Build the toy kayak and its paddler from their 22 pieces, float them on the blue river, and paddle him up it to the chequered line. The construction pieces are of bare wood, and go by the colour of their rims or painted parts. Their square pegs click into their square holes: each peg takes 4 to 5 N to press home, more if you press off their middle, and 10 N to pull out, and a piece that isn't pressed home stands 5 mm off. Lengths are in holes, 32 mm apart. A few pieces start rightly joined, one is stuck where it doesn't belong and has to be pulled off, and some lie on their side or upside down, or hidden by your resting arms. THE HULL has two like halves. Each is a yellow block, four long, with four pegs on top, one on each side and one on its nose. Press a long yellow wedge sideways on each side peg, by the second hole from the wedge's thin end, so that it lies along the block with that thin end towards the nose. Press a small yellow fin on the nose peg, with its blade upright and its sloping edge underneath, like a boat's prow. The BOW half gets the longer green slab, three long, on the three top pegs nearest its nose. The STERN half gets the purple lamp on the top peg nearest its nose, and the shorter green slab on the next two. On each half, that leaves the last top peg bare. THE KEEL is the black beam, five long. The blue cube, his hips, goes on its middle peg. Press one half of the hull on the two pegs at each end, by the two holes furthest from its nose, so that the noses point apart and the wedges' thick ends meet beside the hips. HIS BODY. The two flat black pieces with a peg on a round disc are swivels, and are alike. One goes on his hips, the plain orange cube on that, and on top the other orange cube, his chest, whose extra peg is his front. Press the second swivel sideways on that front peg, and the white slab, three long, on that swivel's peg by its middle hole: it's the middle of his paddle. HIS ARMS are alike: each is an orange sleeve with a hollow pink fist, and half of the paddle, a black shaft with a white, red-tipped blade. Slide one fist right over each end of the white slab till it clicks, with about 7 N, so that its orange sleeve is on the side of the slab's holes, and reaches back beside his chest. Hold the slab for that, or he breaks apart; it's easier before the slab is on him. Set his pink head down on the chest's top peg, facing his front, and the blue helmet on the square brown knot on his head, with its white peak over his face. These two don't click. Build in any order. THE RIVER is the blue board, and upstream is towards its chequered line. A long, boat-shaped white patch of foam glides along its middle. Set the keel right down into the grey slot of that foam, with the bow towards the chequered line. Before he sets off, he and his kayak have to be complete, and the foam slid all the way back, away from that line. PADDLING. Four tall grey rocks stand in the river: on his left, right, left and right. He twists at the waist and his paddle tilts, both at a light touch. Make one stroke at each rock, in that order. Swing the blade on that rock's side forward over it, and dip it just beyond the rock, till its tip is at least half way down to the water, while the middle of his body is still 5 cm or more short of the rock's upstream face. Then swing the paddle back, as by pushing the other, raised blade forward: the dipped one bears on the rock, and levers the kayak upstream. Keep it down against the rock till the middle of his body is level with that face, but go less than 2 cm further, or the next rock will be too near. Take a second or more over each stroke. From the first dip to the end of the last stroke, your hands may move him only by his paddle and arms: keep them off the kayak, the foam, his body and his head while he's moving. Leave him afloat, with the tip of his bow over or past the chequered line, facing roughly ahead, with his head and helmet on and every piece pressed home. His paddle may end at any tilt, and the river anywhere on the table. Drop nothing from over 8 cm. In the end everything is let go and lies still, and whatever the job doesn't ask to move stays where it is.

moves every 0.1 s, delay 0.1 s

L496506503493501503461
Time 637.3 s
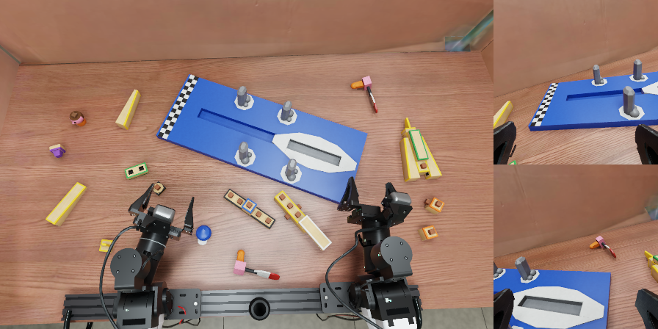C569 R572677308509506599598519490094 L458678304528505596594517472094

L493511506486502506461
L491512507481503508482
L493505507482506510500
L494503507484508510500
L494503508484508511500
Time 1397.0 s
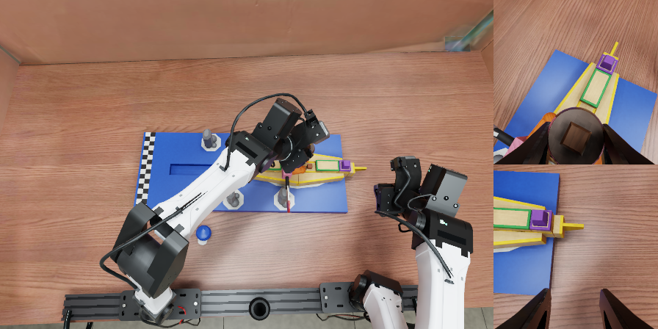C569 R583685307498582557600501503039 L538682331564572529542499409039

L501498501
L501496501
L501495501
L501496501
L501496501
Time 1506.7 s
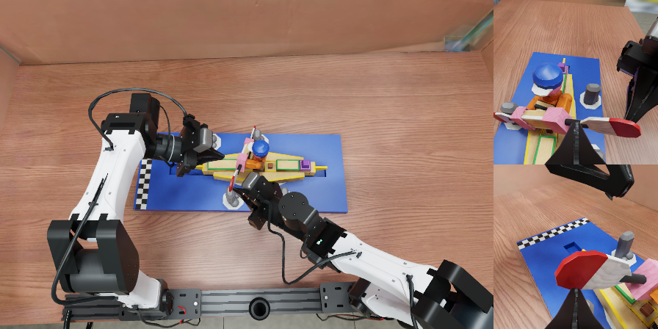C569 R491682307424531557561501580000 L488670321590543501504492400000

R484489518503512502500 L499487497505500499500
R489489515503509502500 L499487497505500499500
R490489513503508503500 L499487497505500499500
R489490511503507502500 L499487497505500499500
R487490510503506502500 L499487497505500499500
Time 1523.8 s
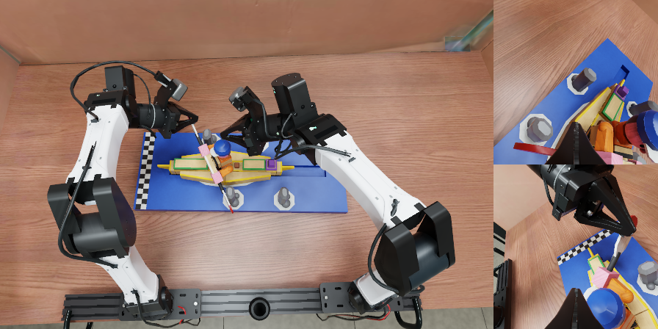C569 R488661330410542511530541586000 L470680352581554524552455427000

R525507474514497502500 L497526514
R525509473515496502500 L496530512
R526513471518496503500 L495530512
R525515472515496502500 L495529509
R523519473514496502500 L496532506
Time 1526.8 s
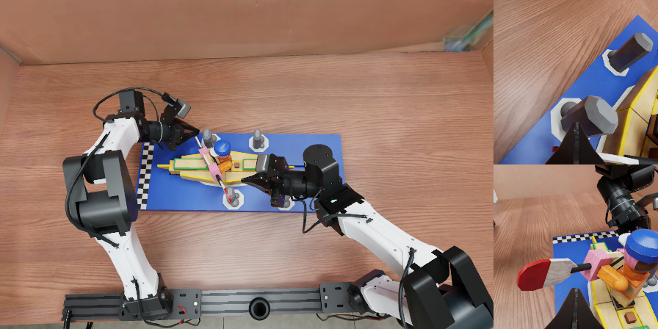C569 R498677309405528518519501598000 L467707356580554526552459426000

R500498501 L503514495495501498500
R500498501 L503514496496500498500
R500498501 L503513497496500498500
R500498501 L503514496496501498500
R500498501 L503514495496501498500
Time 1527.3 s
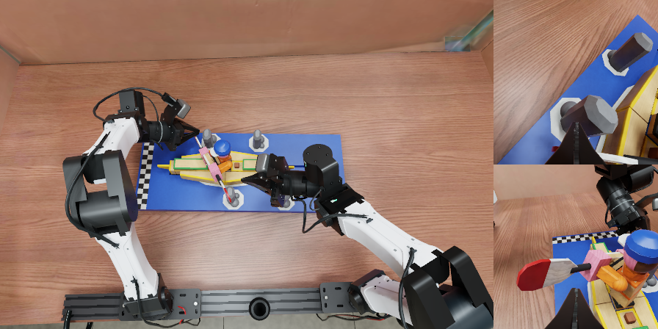C569 R498677309406528518519501598000 L467707356580554526552458426000

R501498501 L503514496496501498500
R501498501 L503514496496500498500
R501498501 L503514496496500498500
R501498501 L503514495496501498500
L503514495495501498500
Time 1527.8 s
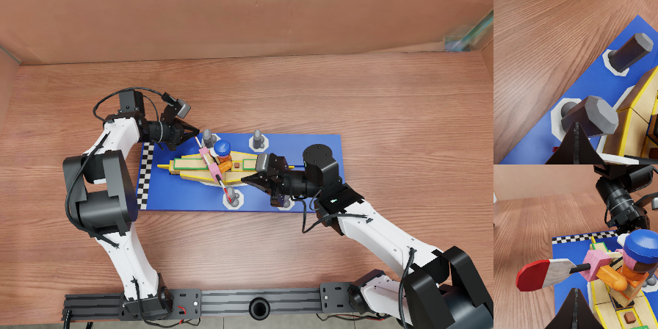C569 R498677309406528518519502598000 L467707356580554526552459426000

L503514495495501498500
L503514496496500498500
L503513496496500498500
L503513496496501498500
L503514495495501498500
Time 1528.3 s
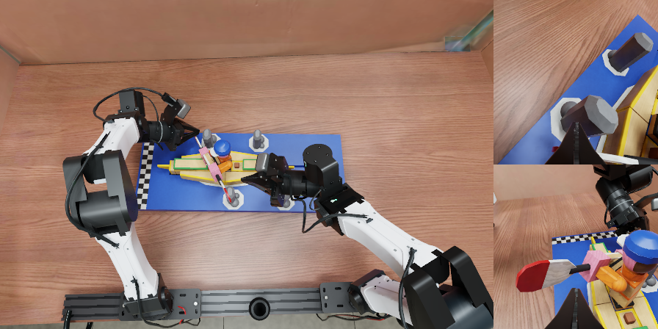C569 R498677309406528518519502598000 L467707356580554526552459426000

L503514495496501498500
L503513497496500498500
L503513496496500498500
R492505492 L497500502497500498500
R484511484 L491488507497500498500
R486514484 L491487509
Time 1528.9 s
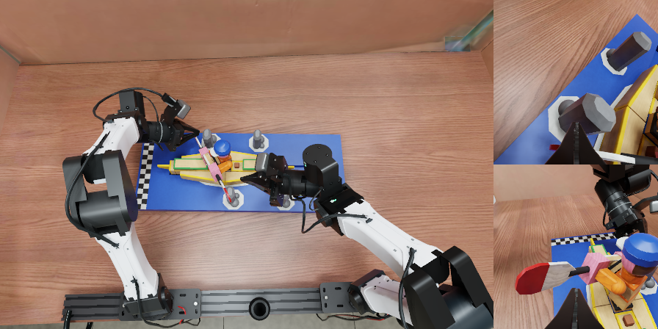C569 R495674309405524518518498598000 L466705355580555524552455428000

R488521485495503497500 L492480510503501499500
R487520488495504497500 L495475504503502499500
R489519490496504497500 L496477504504502499500
R489520493495508497500 L495469506507501498500
R487522496495512496500 L494459504508501498500
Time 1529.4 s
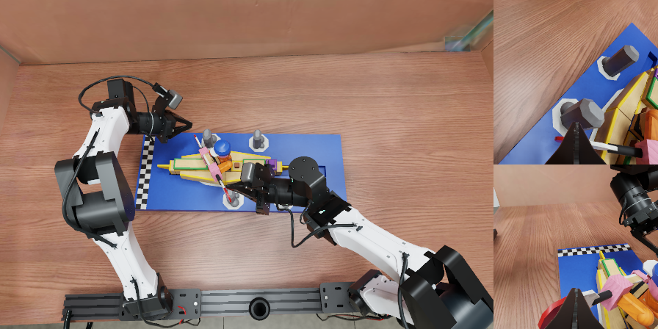C569 R488674304405523521521498598000 L462697357580555525553456428000

R490522497494511496500 L496460504508501498500
R489523500494511496500 L498468506509502498500
R487522502495511496500 L501481504506502498500
R482521500496511496500 L502505499500502498500
R481516503497511497500 L502521496496501498500
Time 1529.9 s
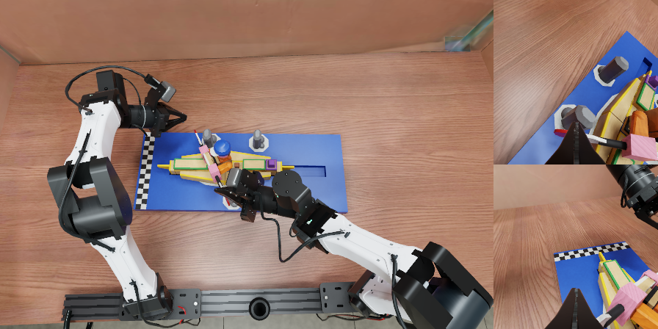C569 R480678302408526529530501595000 L461690358580554527553459425000

R486510505498510498500 L502524496495501498500
R485506508499510499500 L502523496494500498500
R482505508500511499500 L502519497495500498500
R477506507500511499500 L502517497496500498500
R477506508499512499500 L502517498496500498500
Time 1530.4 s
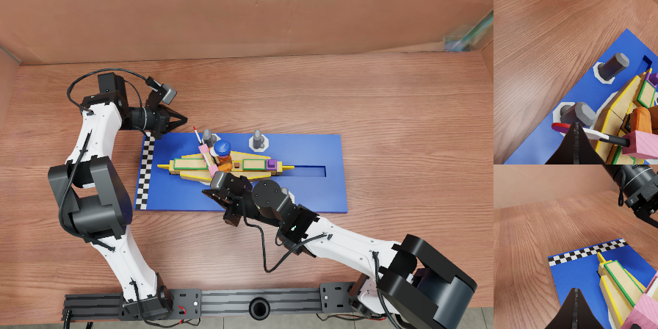C569 R472679303412527538540501592000 L461692357580554526552459426000

R478506510499513499500 L502515498496500498500
R478506511499513499500 L501514498496500498500
R478507511500513499500 L501514498496500498500
R479508510500512498500 L502514498496500498500
R479509510499512498500 L502514498496500498500
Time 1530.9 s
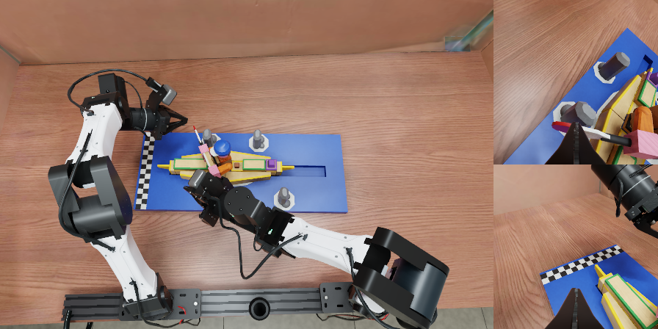C569 R463678306416526548550501587000 L461692357580554526552459425000

R480509511499512498500 L502514498496500498500
R480510511499513498500 L502514498496500498500
R480511511499513498500 L502514498496500498500
R487510508499510498500 L501513498496500498500
R490510508500509498500 L501509498497500498500
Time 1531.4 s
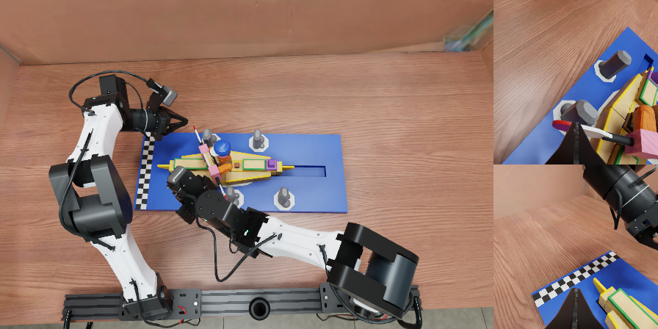C569 R454678309423526558560501580000 L461695357580554525552457426000

R490510508500508498500 L501503499
R487511506499507498500
R492513503499505497500
R493512503499505498500
R493511502499505498500
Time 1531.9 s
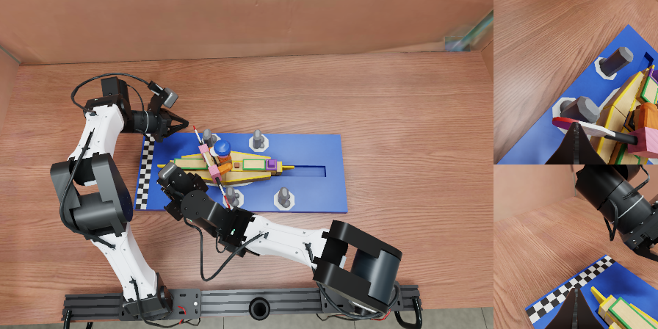C569 R450677312427526564566501575000 L461695356580554525552456427000

R492512502499505497500
R492513502499504497500
R492512503500504498500
R493512502500504498500
R495513500499503497500
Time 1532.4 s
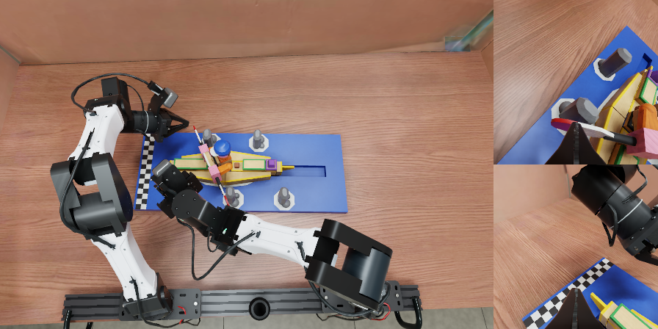C569 R447677314430526567569501572000 L461695356581553524552455427000

R497512498499502497500
R498512498
R498513498
R498513498
R498513497
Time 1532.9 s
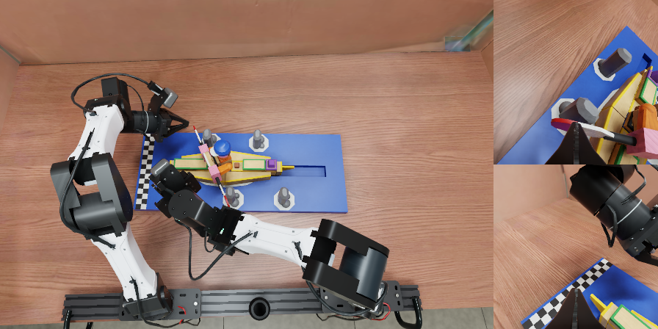C569 R447677314431526568570501571000 L461695356581553524552455427000

R498513497
R498513497
R498513497
R498513497
R499511498
R500506499
R500502500
R500502500
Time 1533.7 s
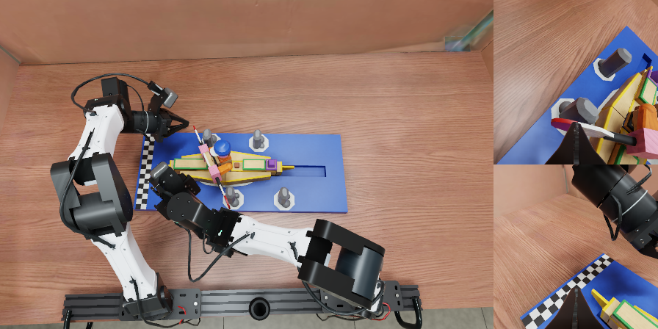C569 R446680313432528568571500571000 L461695356581553524552455427000

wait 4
R508494494 L502490490502502501500
R517487488 L504479479504503502500
R524479483501500501500 L505468472508504503500
R531466485501497503500 L505456469514506504500
R533460489501493503500 L505454468516507505500
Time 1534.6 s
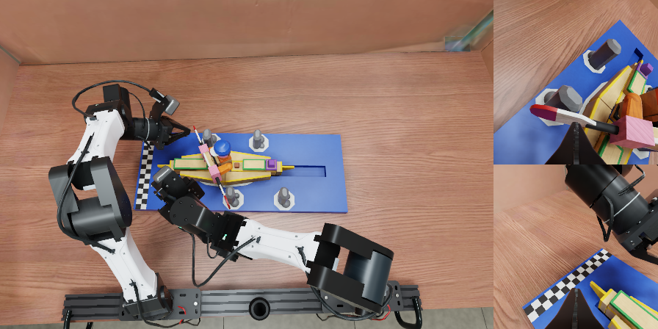C569 R451677310432529567570499571000 L463692348581554522550454427000

R534461492501490502500 L505460465516507505500
R536470496501485500500 L506469462516507505500
R539479498501482499500 L506473460516508505500
R538486497501479498500 L506475460516508505500
R537492492501476498500 L507479459516508505500
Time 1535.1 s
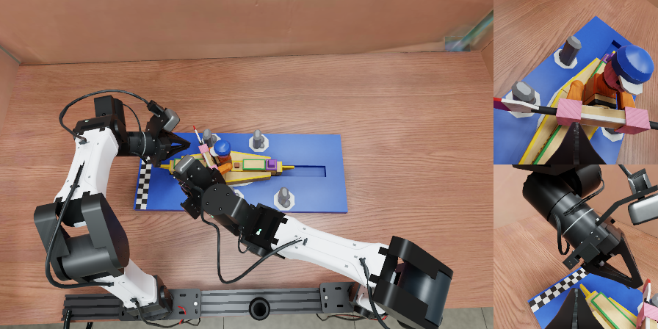C569 R465663311424527559562502579000 L465683332581554522545465418000

R535495489501475499500 L507483458517508505500
R535498487501474499500 L507486457516508505500
R535502486501474499500 L507490458516508505500
R536505485501473499500 L507495458516509505500
R535507483502473500500 L507498458516509504500
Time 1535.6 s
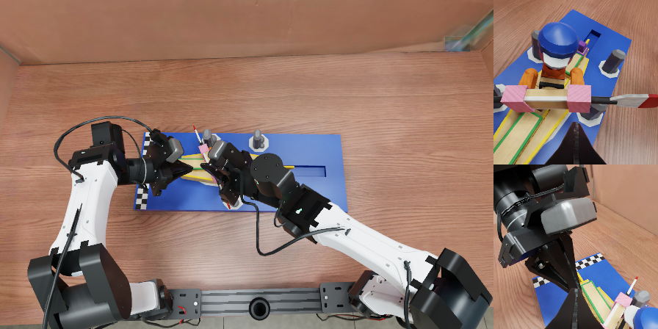C569 R480661313413529540543503590000 L469681315581554523540478411000

R535510482502472501500 L507505460516508504500
R536513480502472501500 L507510462515508504500
R536514480502472501500 L507513465514508504500
R535518480503472502500 L504506479512506503500
R535523481503473503500 L502499491510504503500
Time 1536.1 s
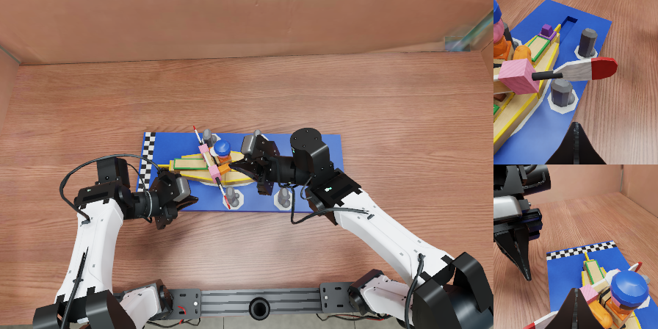C569 R494666314406530517519504598000 L471687299581554521533488406000

R533526483503474503500 L500495499509503502500
R523516484505479505500 L500495500507502502500
R510497488509483508500 L510497499507502502500
R503486490510488509500 L518498498507502502500
R502487492507492507500 L523498494503501501500
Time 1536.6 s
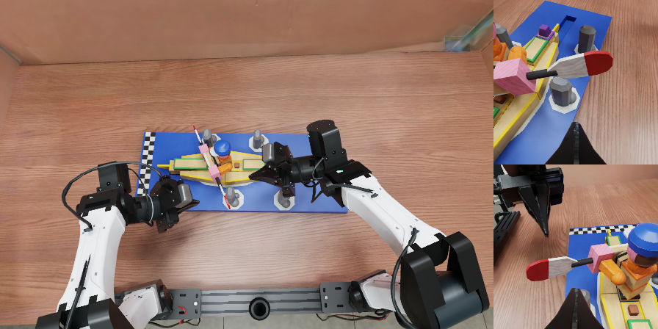C569 R502675310405531497499507600000 L473687299581553524530497405000

R503490494504494506500 L520498493
R500495496503495505500 L511498495
R497498498503495504500 L505498497
R496500498503496503500 L502499498
R496500498503496503500 L502498498
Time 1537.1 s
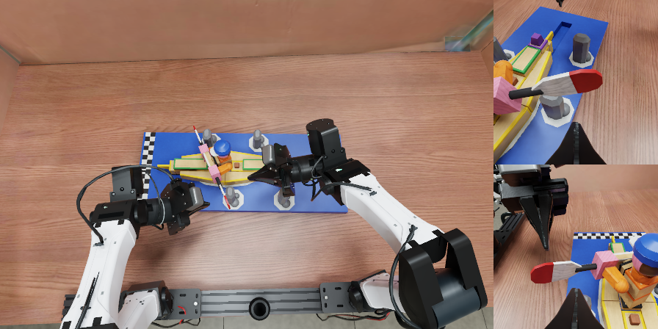C569 R502676310404529495497505600000 L478688298582553524531494405000

R494499497503495503500 L501498498503501502500
R493501497502495502500 L501498499503501503500
R493500497503495502500 L501498499503501503500
R496497497503496503500 L501497499503501503500
R498496497503497503500 L501497499503501502500
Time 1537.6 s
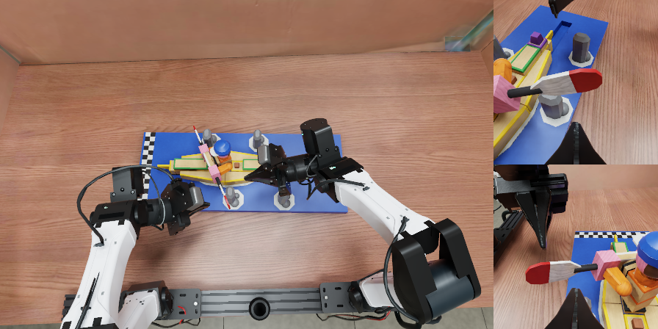C569 R500677311405529493494505600000 L478688298582553524532494405000

R499495497503497503500 L501497499503501502500
R500496497502497503500 L501497499503501502500
R500496497502497502500 L501497499503501502500
R500496496502497503500 L501497499503501502500
R500495496503497503500 L501498499503501502500
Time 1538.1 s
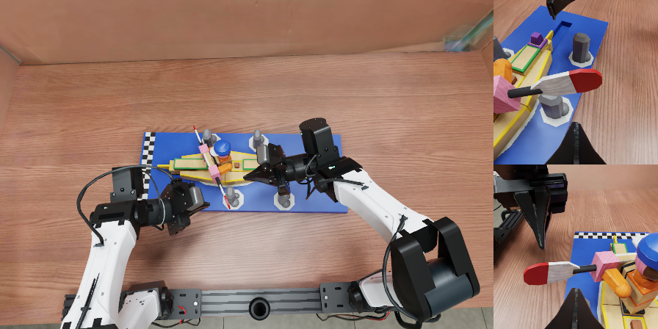C569 R500677311405529493494505600000 L478687298581553524532494405000

R500495496502497503500 L501499499502501502500
R500496496502497502500
R500496496502497502500
R500496496502497503500
R500496496502498503500
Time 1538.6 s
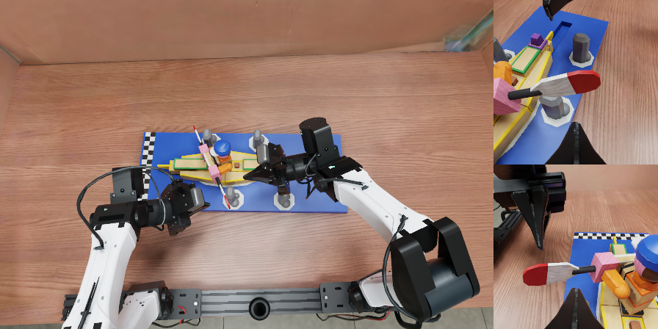C569 R499677311405529493494504600000 L478687298581553524531496405000

R500496495502498502500
R501498494501497502500
R501498494500497502500
R501498494501498502500
R501498494501498502500
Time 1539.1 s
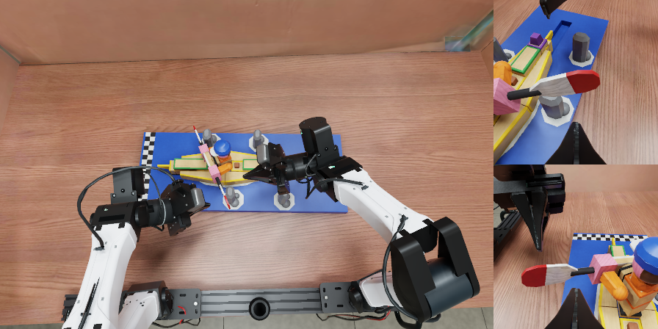C569 R499677311404529493494503600000 L478687298581554524531496405000

R501498494501497502500
R501498494500497502500
R501498494501498502500
R501498494501498502500
R501498494501497502500
R501498494501497502500
R501498494501498502500
R501498494501498502500
R501498494500497502500 L510502504
R501498494500497502500 L518504507
R501498494501497502500 L521508506497499500500
R501498494501498502500 L514510502492496499500
R501497495501498502500 L510508501491495499500
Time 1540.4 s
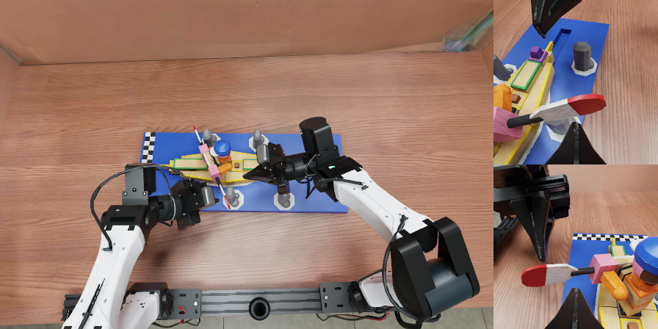C569 R499677311404529493494503600000 L484687301581552525527504404000

R501498494501498502500 L509507501492495500500
R501498494501497502500 L510506501493496500500
R501498494501497502500 L508506501494496500500
R501498494501497502500 L507506502494496500500
R501498494501498502500 L506506502495497500500
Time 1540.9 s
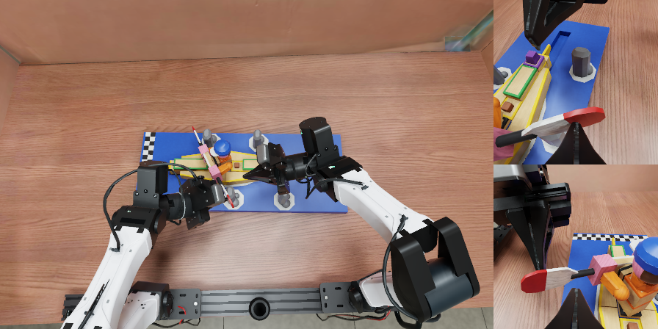C569 R499677311404529493494503600000 L489688301581553525528501404000

R501498494501498502500 L507506502495497500500
R501498494501497502500 L505506501495497500500
R501498494501497502500 L502507500494497500500
R501498494501498502500 L499508500494497500500
R501498494501498502500 L499507500495497501500
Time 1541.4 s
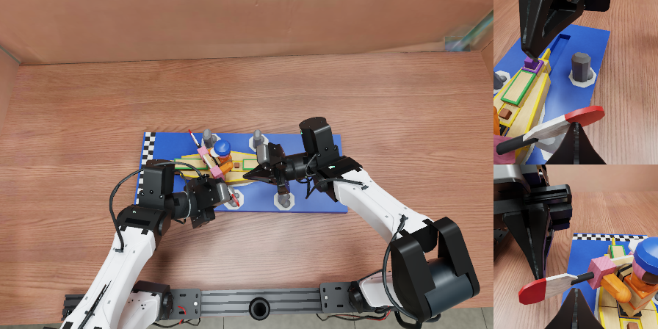C569 R499677311404529493494503600000 L491687302581553525529501404000

R501498494501498502500 L499507500496497501500
R501498494501497502500 L499507500496498500500
R501498494500497502500 L499507500496498500500
R501498494501498502500 L499506500496498500500
R501498494501498502500 L499506500496498500500
R501498494501497502500 L499506500496498500500
R501498494501497502500 L499506500496498500500
R501498494501498502500 L499506500496498500500
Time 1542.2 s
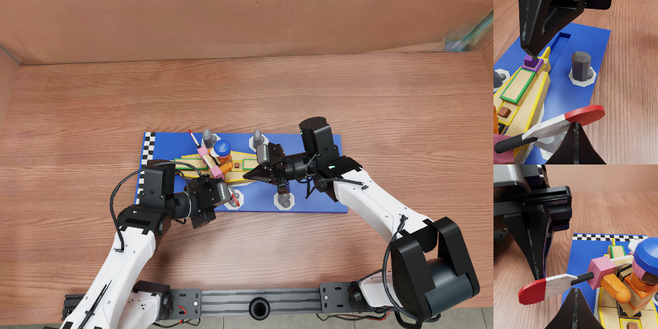C569 R499677311404529493494503600000 L491688302581553525530500404000

R501498494500498502500 L499505501497498500500
R501498494500497502500 L499504501
R501498494500497502500 L499502501
R501498494501498502500
R501498494501498502500
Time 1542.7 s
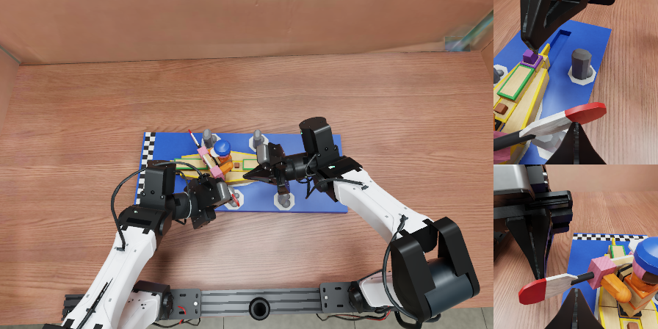C569 R499677311404529493494503600000 L491689302581554525531497405000

R501498494501497502500
R501498494501497502500
R501498494501498502500
R501498494501498502500
R501498494500497502500
R501498494500497502500
R501498494501498502500
R501498494501498502500
R501498494501497502500
R512499494501497502500 L490492493
R523499494501498502500 L479483486
R521496496503497503500 L482478490505501499500
R515494493505497505500 L489461507510502497500
R509495487505496505500 L493452516508501497500
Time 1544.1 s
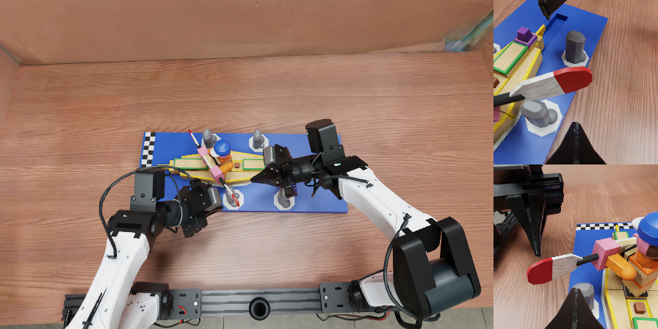C569 R504680310405531492494507600000 L484686297578558523535490407000

R508498483502497504500 L493449520506500497500
R499495489502497504500 L494454526503498497500
R489491496503498505500 L494459531500495497500
R482488502503498505500 L493461535498493498500
R487494498498498502500 L491466538495491498500
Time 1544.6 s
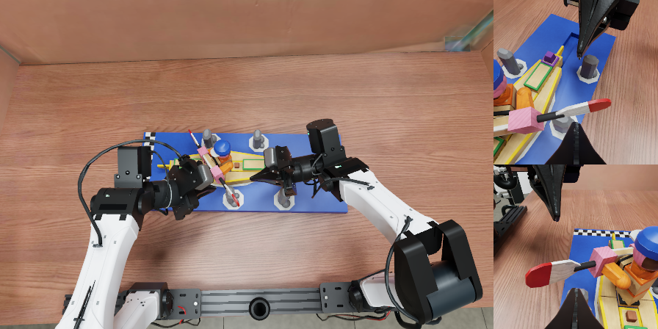C569 R501677310404528492492499600000 L482672309578557526540488409000

R494499497496499500500 L488472541494489498500
R499498499 L486478543493488499500
R500497498 L490484529495491499500
R500497497 L489488530495491499500
R500498497 L487490534494490499500
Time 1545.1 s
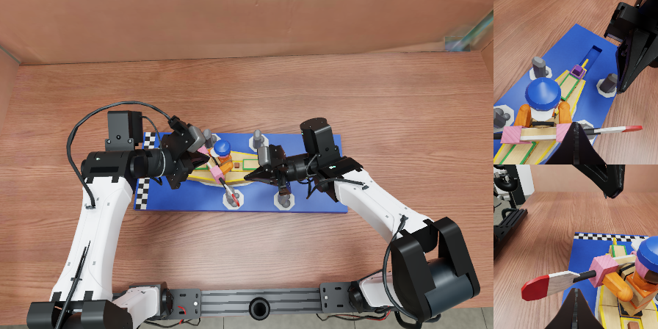C569 R500677311404529492492501600000 L479667321575559529549480415000

R500498497 L483491543492487499500
R500498497 L487493530494490499500
R500498497 L486497529494490499500
R500497497 L485500533495490499500
R500497497 L482504541494488499500
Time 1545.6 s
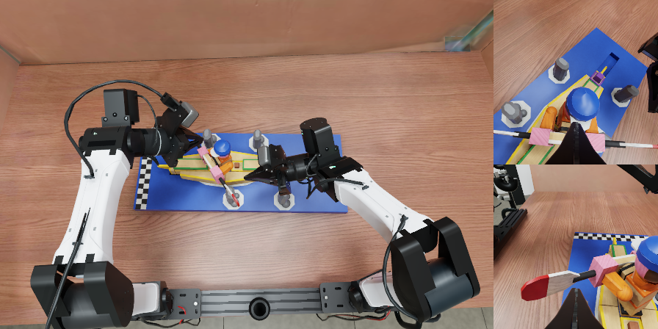C569 R500677311405529492493501600000 L474668334572561532559471424000

R500497497 L486502530496491500500
R500497497 L485504528496491500500
R500497497 L484507531497490499500
R500498497 L480513537495489499500
R500498497 L485510526495491499500
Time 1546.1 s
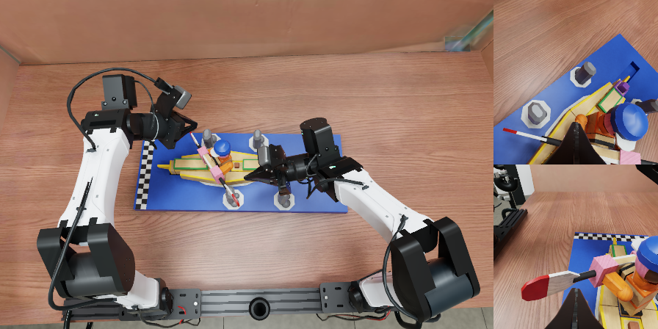C569 R500677311404528492492501600000 L469675346569564535567464435000

R500498497 L486512524497492499500
R500498498 L486513525499492499500
R500499498 L485519526497492499500
R500499498 L486517521496493500500
R500499498 L487513515497495500500
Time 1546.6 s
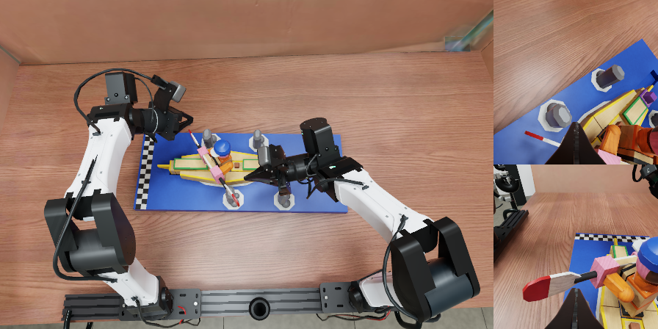C569 R500677310404528492492502600000 L466685353566566536572459444000

R500499498 L487508512498496500500
R500499498 L487506510499496500500
R500499498 L488506509499497500500
L490504508
L491503508500498500500
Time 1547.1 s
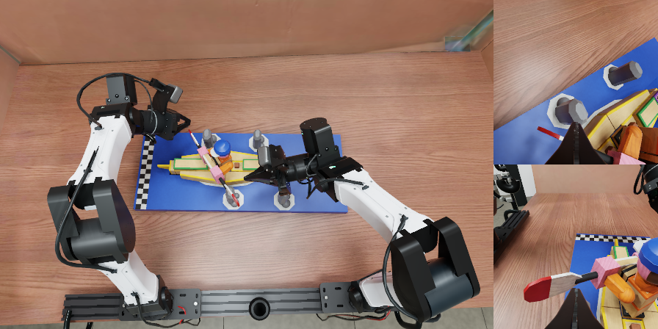C569 R500677310404528491491502600000 L463691354565567535573456449000

L495501506502499500500
L499499505505500501500
L501500502505500501500
L503502497504500500500
L503498497503500500500
